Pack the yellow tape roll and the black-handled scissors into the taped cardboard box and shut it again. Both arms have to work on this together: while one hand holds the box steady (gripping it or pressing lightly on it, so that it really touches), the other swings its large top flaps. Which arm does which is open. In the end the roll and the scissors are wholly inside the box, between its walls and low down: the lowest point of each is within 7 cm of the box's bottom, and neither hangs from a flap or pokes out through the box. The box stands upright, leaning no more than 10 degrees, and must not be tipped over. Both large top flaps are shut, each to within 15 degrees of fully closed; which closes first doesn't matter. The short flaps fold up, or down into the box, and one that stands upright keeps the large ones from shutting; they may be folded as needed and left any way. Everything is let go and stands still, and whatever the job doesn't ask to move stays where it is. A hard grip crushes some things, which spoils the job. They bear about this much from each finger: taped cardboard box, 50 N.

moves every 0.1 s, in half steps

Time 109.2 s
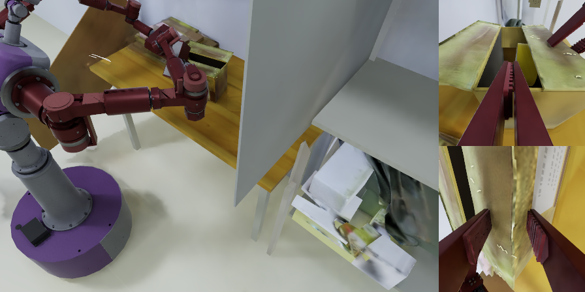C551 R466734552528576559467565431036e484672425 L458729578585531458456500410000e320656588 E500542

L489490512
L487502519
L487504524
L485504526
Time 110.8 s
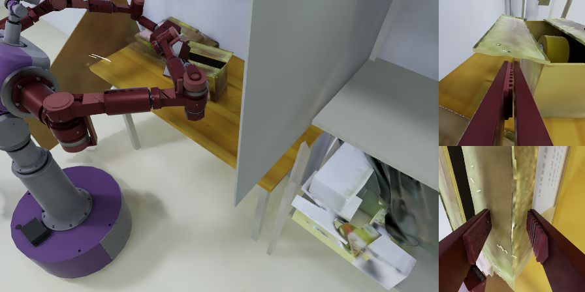C551 R466734552528576559467565431036e484672425 L462734596586531459457501410000e325673586 E500542

L525506502
L525502492
L526500491
L523500493e519590455
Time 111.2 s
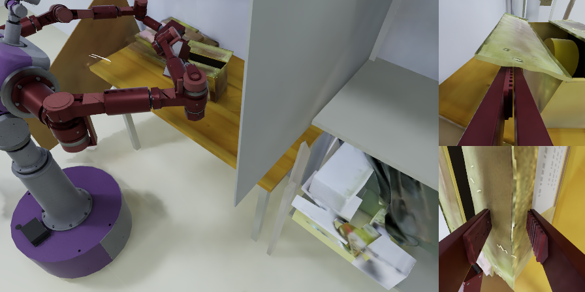C551 R466734552528576559467565431036e484672425 L467733595586531459456501410000e328683580 E500542

L512492492e512552471
R500500500500500500504 L502488499
L503472497e505446509
L504470502e506446508
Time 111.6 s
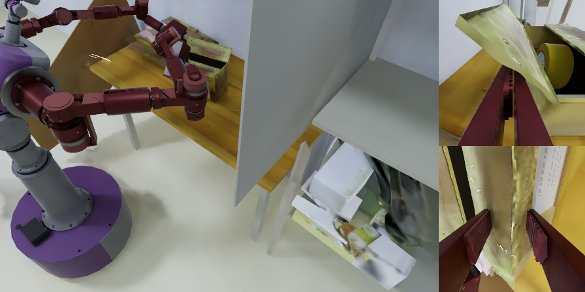C551 R466734552528576559467565431036e484672425 L469730592585531458455500410000e329683579 E500542

L501476504e507474496
L499478498
L496478493e497452508
L494470492e497448508
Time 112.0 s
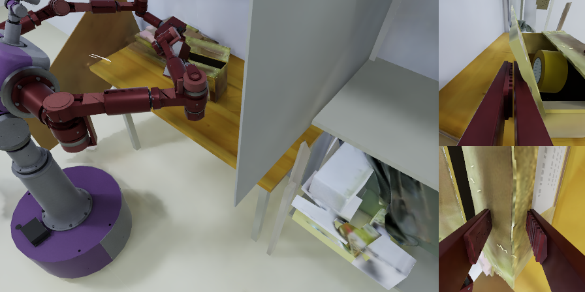C551 R466734552528576559467565431035e484672425 L468726590585532458455501410000e328673581 E500542

L494472492
L496478495e494474505
L494486490
L490488482
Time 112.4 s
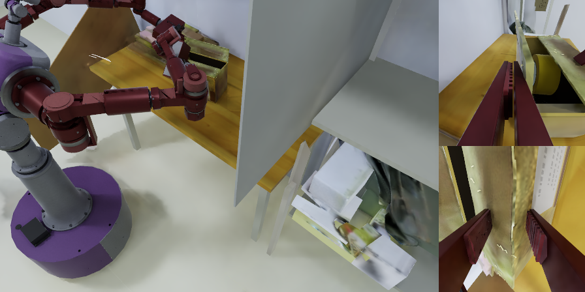C551 R466734552528576559467565431035e484672425 L467723588585532458456501410000e326665583 E500542

L489484478
L490484479
L490486482
L489494481
